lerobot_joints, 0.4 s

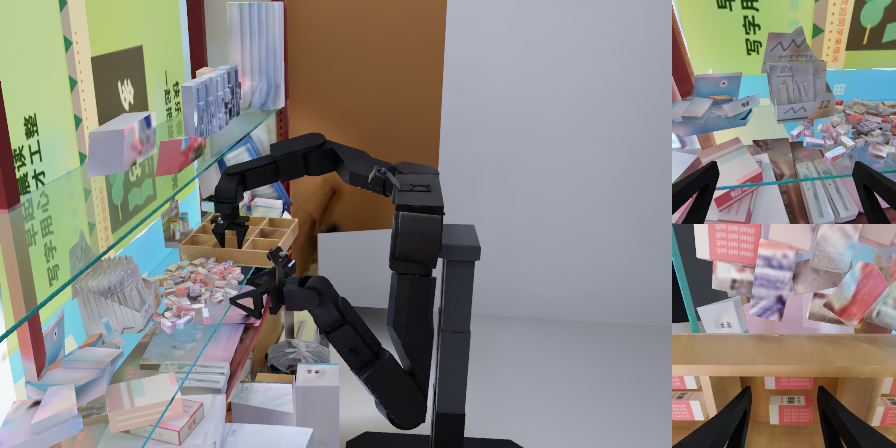R joints -97 33 110 -61 -87 58 67, 647 -216 43, -1 7 -100, 100 -8 -2, 48. L joints 4 -20 17 136 33 -2 -58, 496 280 142, 98 -15 -9, -15 -99 0, 99. Torso joints 100. Base. Camera 164 1639 806, 9 -94 -34, -100 -9 0
{"right_j1.pos": -96.9, "right_j2.pos": 32.5, "right_j3.pos": 109.8, "right_j4.pos": -61.0, "right_j5.pos": -87.0, "right_j6.pos": 57.5, "right_j7.pos": 66.6, "right_grip.pos": 48, "left_j1.pos": 4.2, "left_j2.pos": -20.4, "left_j3.pos": 17.5, "left_j4.pos": 136.2, "left_j5.pos": 33.4, "left_j6.pos": -2.1, "left_j7.pos": -57.9, "left_grip.pos": 99, "t1.pos": 100.0, "forward.pos": 0.0, "left.pos": 0.0, "turn_left.pos": 0.0}

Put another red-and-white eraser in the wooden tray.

{"right_j1.pos": -104.5, "right_j2.pos": 37.1, "right_j3.pos": 110.3, "right_j4.pos": -63.3, "right_j5.pos": -98.4, "right_j6.pos": 61.8, "right_j7.pos": 70.3, "right_grip.pos": 80, "left_j1.pos": 4.2, "left_j2.pos": -20.4, "left_j3.pos": 17.5, "left_j4.pos": 136.2, "left_j5.pos": 33.4, "left_j6.pos": -2.1, "left_j7.pos": -57.9, "left_grip.pos": 99, "t1.pos": 100.0, "forward.pos": 0.0, "left.pos": 0.0, "turn_left.pos": 0.0}
